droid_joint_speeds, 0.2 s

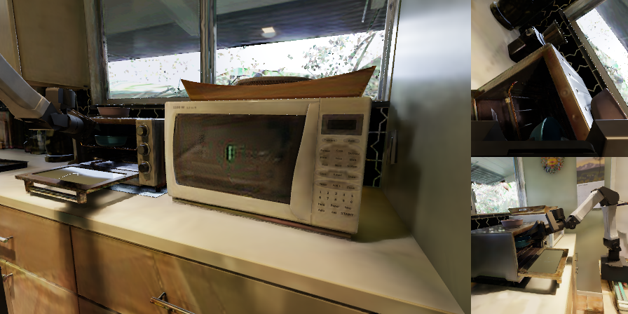R joints 31 97 55 33 -15 -60, 440 271 197, 69 72 -13, 46 -29 84, 35. Camera -43 -606 260, 86 49 -17, 50 -87 1

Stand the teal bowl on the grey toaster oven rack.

[0.14, 0.02, -0.07, 0.00, 0.37, -0.56, 0.49]
